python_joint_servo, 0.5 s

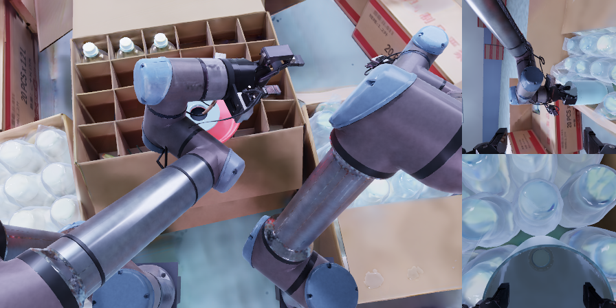R joints 50 -61 100 -128 -90 -31, 555 -505 377, 0 0 -100, 13 99 0, 85. L joints 49 -94 125 -185 -119 -76, 432 -143 725, 30 -87 -39, -12 37 -92, 88. Camera 36 -1 1291, 36 -2 -93, -3 -100 1
right.servo_j([0.876, -1.065, 1.740, -2.236, -1.571, -0.546])
right.gripper.move(0.085)
left.servo_j([0.860, -1.633, 2.178, -3.231, -2.069, -1.334])
left.gripper.move(0.088)

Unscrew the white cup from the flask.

right.servo_j([0.877, -1.237, 1.565, -1.884, -1.567, -0.546])
right.gripper.move(0.088)
